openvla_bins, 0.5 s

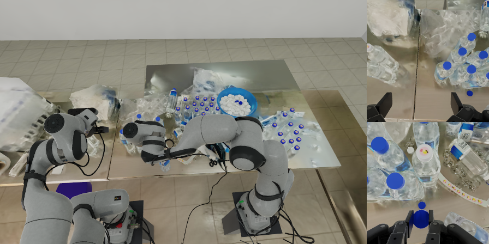R -204 129 1125, 5 27 96, 98 16 -10, 27. L -446 51 990, -3 13 99, 100 -7 3, 90. Camera 1236, -1 -56 -83

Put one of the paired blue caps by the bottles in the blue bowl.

211 56 121 123 125 125 0 128 128 128 128 128 128 255
